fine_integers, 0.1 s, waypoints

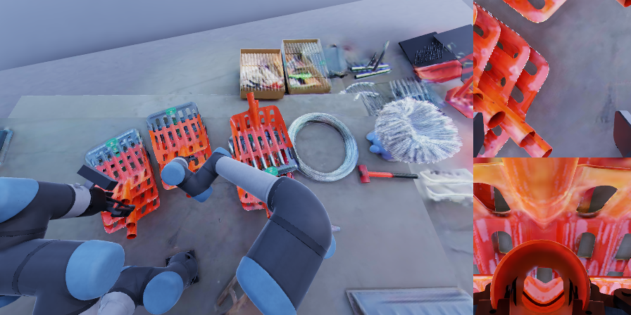R 510 173 117, 48 6 -87, -11 99 1, 26. L 330 340 356, 2 0 -100, -68 -73 -2, 85. Camera 209 -26 897, 29 -8 -95, -27 -96 0
50960,17283,11714,-1396,26291,463,2643,32958,33988,35603,-29129,11499,-313,8498

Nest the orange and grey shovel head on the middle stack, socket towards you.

50686,17134,10155,-1453,26320,443,2,32990,33990,35585,-29127,11502,-312,8500
